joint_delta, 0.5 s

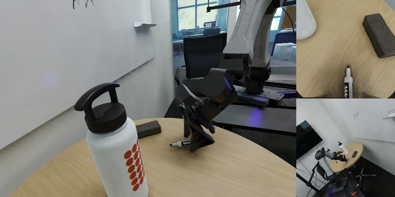R joints 6 112 56 4 28 32, 422 -15 20, 58 -41 -70, -59 -81 -1, 62. Camera 710 212 354, -50 -75 -42, -79 60 -12

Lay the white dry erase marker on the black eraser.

R497498490499493495499
